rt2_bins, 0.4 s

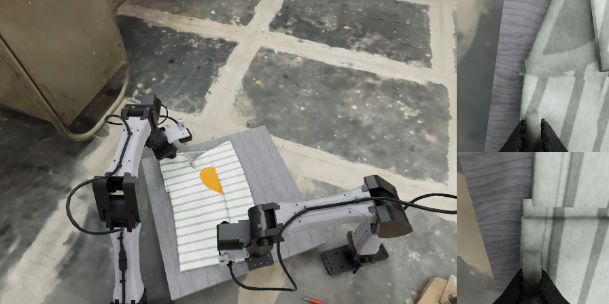R 65 -17 99, 0 0 -100, 100 -5 0, 12. L 453 147 105, 3 -28 -96, -98 -21 3, 12. Camera -118 107 939, 53 -15 -83, -27 -96 0

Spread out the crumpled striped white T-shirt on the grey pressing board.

0 126 130 126 128 128 130 255 128 128 119 127 129 128 255
